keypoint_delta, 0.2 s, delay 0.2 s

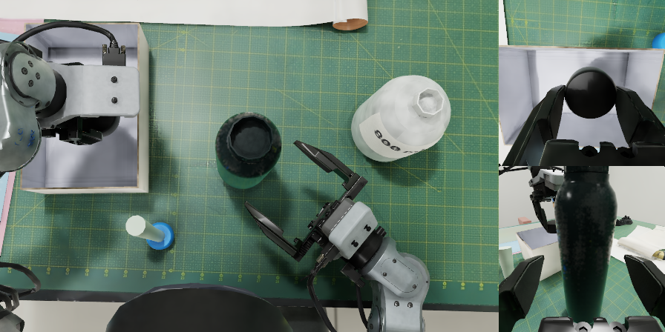R 62 637 53, -77 0 64, 64 2 77, 82. L -145 660 128, 28 96 -1, 2 -1 -100, 47. Camera 784, 5 99 10, 100 -5 0

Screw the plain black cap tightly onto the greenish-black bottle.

R493503505500502502500503501 L513482502500500539501500451
